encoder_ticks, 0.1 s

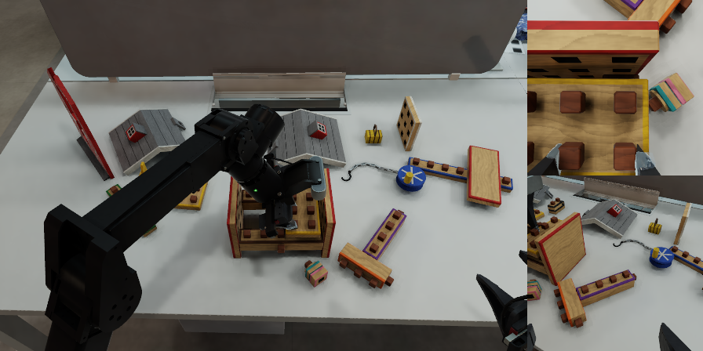R joints -40 39 35 -35 -61 -36, 239 -301 214, 84 44 -31, 46 -89 -1, 74. L joints -31 133 124 -65 24 55, 401 -22 110, -1 -49 -87, -100 -1 1, 45. Camera -1 -1 701, 64 4 -77, 2 -100 -3
1592,2493,2443,1653,1350,1641,74,1690,3557,3457,1306,2324,2669,45

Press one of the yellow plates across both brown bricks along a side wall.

1592,2493,2443,1653,1350,1641,75,1687,3549,3448,1326,2325,2666,0
